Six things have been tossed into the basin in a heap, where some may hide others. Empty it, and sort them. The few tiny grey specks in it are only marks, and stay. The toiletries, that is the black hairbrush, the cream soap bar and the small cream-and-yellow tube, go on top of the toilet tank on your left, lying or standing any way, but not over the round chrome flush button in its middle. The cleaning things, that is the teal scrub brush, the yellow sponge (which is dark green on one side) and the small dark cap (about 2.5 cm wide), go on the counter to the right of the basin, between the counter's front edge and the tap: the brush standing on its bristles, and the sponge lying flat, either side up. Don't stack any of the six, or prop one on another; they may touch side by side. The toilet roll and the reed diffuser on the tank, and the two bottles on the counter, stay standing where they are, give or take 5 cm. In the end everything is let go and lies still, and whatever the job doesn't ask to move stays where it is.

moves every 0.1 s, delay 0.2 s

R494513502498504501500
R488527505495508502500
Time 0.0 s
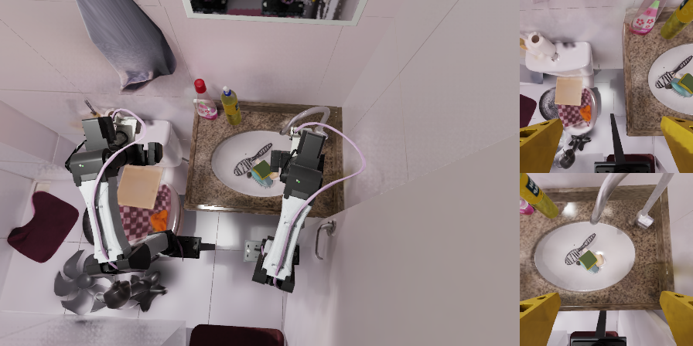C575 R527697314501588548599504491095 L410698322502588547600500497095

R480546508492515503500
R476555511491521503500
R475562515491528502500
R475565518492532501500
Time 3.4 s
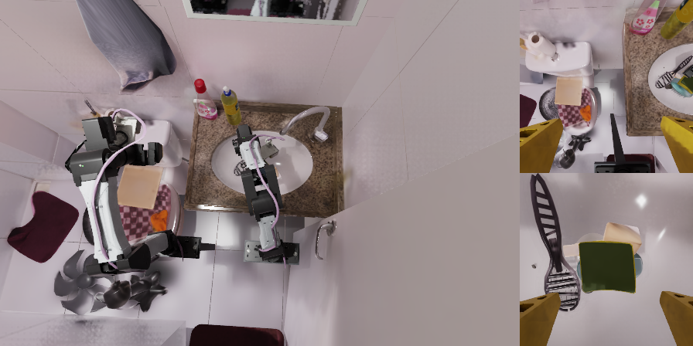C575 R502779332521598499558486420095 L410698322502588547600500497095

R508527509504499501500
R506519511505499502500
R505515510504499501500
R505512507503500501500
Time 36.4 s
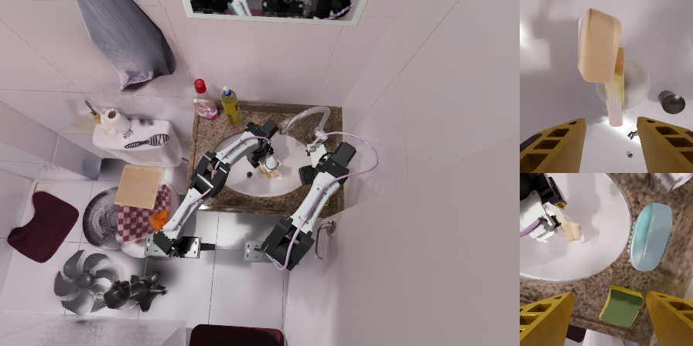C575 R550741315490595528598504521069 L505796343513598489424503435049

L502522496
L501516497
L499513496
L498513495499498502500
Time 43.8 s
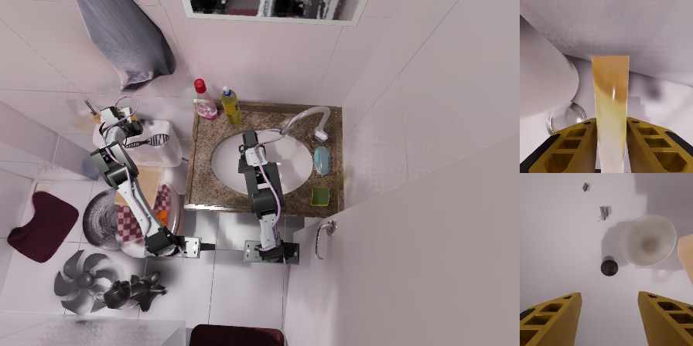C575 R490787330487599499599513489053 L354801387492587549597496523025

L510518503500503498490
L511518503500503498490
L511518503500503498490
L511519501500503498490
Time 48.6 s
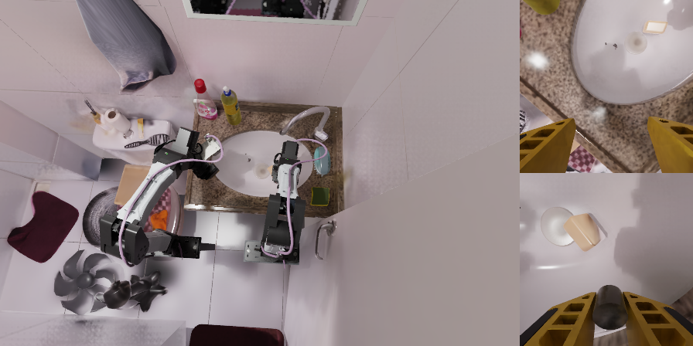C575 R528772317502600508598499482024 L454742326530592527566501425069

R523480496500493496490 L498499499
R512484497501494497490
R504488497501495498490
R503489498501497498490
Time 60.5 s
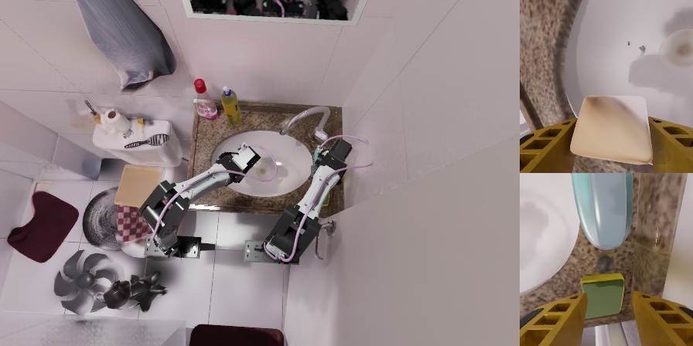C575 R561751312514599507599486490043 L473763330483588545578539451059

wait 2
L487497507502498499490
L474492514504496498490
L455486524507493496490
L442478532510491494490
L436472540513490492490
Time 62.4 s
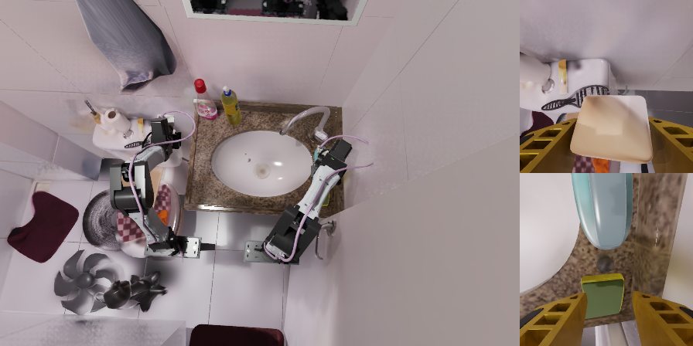C575 R561751312514599507599486490043 L398778367476578558597524508059

L457527562525495491490
L466526556522497492490
L475525550519499494490
L488517541516501496490
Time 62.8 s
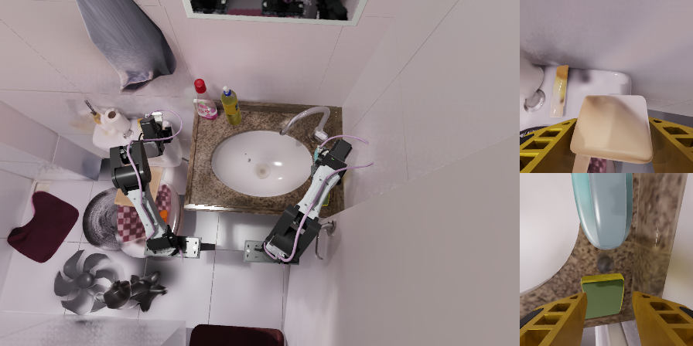C575 R561751312514599507599486490043 L383795382476571566597515519059

L496511534513502498490
L500504526511502498490
L500500522510502499490
L501497518509502499490
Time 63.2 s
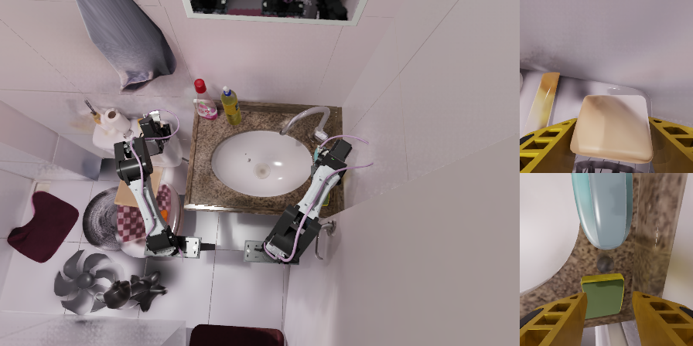C575 R561751312514599507599486490043 L379806390477568570597511522059

L502498514507503499490
L503498510506503499490
L504498508505503499490
L504497506504503498490
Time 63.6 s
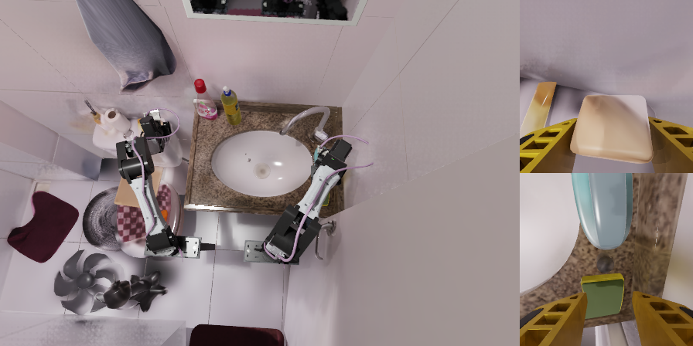C575 R561751312514599507599486490043 L378806393476565572597511522059

L504497506504503498490
L504498505504503498490
L503497505504502499490
L503498505504502499532
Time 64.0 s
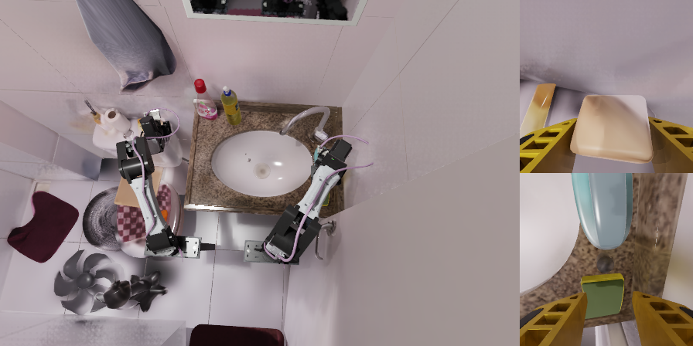C575 R561751312514599507599486490043 L379806393477564573597510522059

L502498504503501499532
L501498503502501499527
L500497502
L499497501
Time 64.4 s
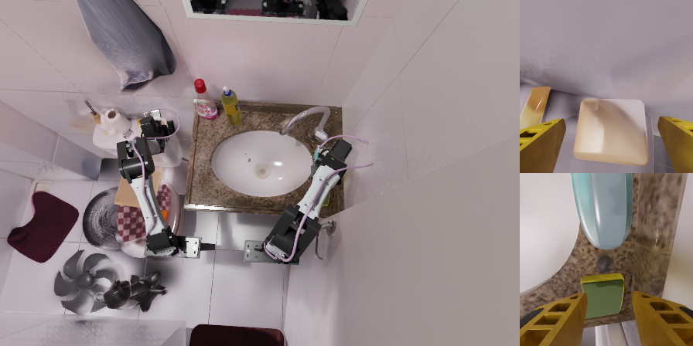C575 R561751312514599507599486490043 L380806394479563575598509520089

L498499500
L498499499
L498494499
L499488498
L499479497
L499470496
L500456495
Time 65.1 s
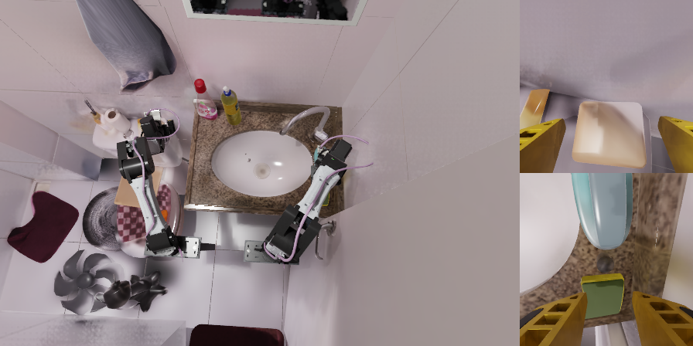C575 R561751312514599507599486490043 L380806394480563575598508520089

L499443496
L499445496
L499454496
L500474494
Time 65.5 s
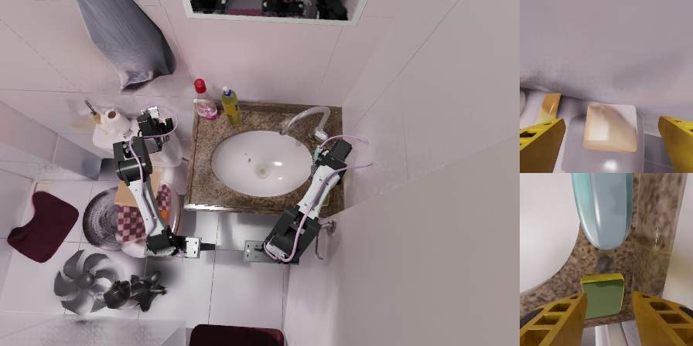C575 R561751312514599507599486490043 L380796394480562576598508520089

L501491490496499500500
L501499489496499499500
L501498491496499500500
L500494494
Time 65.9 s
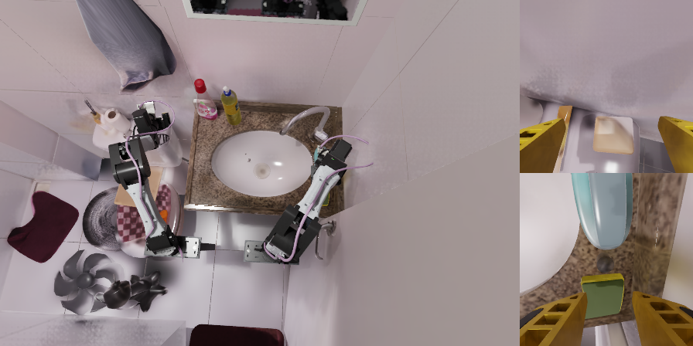C575 R561751312514599507599486490043 L380788394479561577598508520089

L500492495
L499491496
L499491498
L499493500
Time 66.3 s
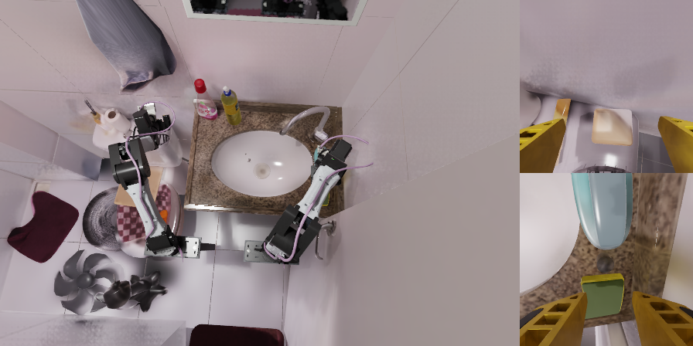C575 R561751312514599507599486490043 L380788392480563575598508520089

hold
L500503499
L500503499
L500502500
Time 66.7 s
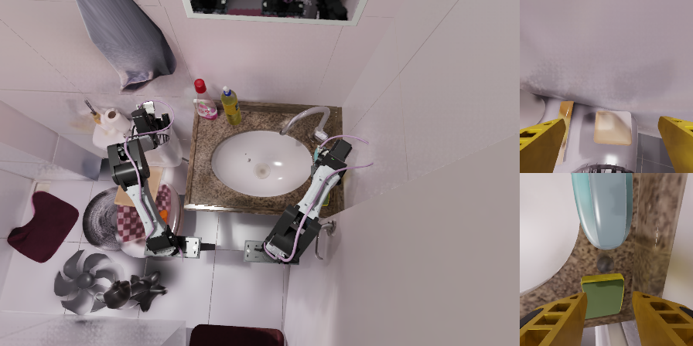C575 R561751312514599507599486490043 L380786393479562575598508520089

L500502500
hold
hold
hold
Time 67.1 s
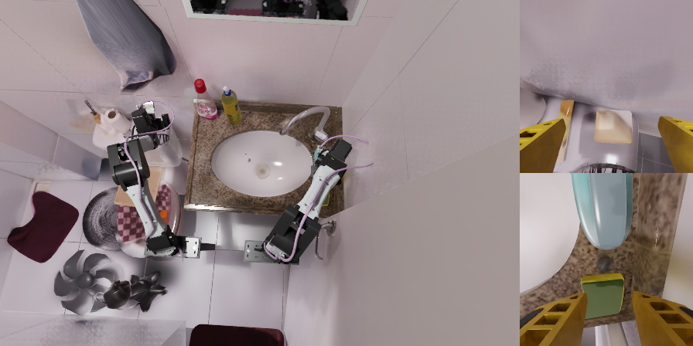C575 R561751312514599507599486490043 L380786393479562575598508520089

hold
hold
hold
hold
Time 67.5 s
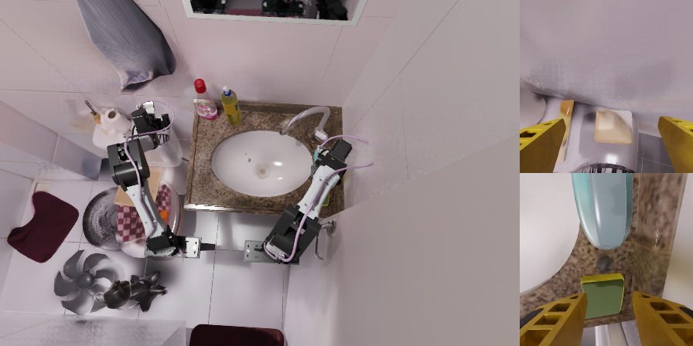C575 R561751312514599507599486490043 L380786393479562575598508520089

hold
hold
hold
hold
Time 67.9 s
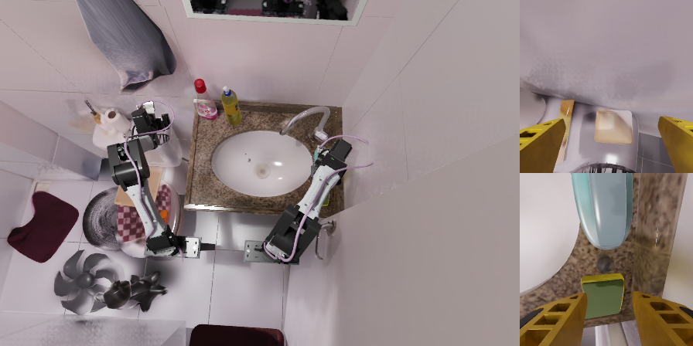C575 R561751312514599507599486490043 L380786393479562575598508520089

hold
hold
hold
hold
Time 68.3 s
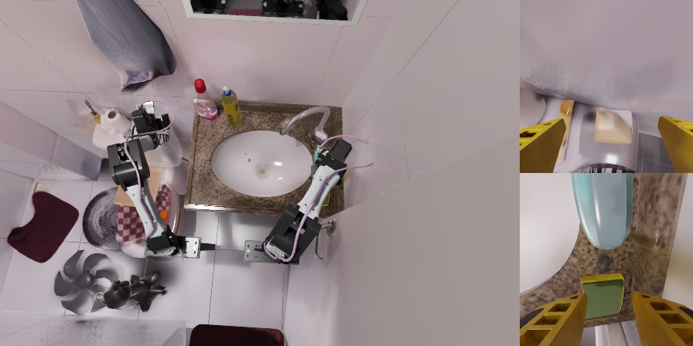C575 R561751312514599507599486490043 L380786393479562575598508520089

done
